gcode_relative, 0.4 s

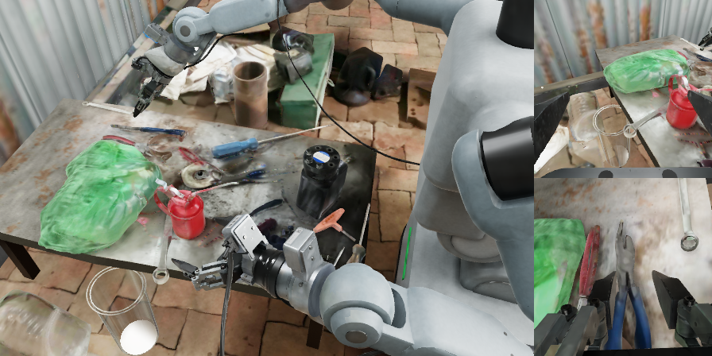R 822 -135 61, 51 30 -80, 9 -95 -30, 35. L 421 331 246, 93 -26 -26, -27 -96 -4, 101. Camera 169 717 859, 21 -66 -72, -95 -31 0

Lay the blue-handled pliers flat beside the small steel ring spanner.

T1 G91 G1 X-6.1 Y9.1 Z-2.7 A2.3 B1.8 C0.5 S34.7
